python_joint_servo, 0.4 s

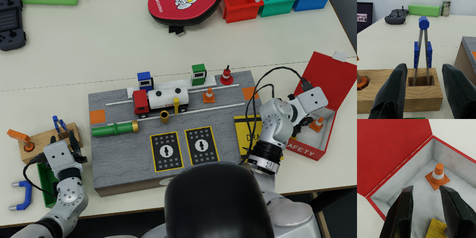R joints -39 2 -41 7 18 38 -65, 321 -343 66, 21 -76 -62, -98 -19 -10, 28. L joints -17 76 -68 -5 -70 -41 38, 330 287 97, 97 20 -14, 20 -98 1, 36. Camera -55 55 849, 46 -7 -88, -14 -99 0
right.servo_j([-0.673, 0.039, -0.708, 0.118, 0.320, 0.658, -1.136])
right.gripper.move(0.028)
left.servo_j([-0.304, 1.331, -1.192, -0.091, -1.224, -0.724, 0.657])
left.gripper.move(0.036)

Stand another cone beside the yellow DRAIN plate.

right.servo_j([-0.766, -0.003, -0.765, 0.292, 0.276, 0.568, -1.235])
right.gripper.move(0.029)
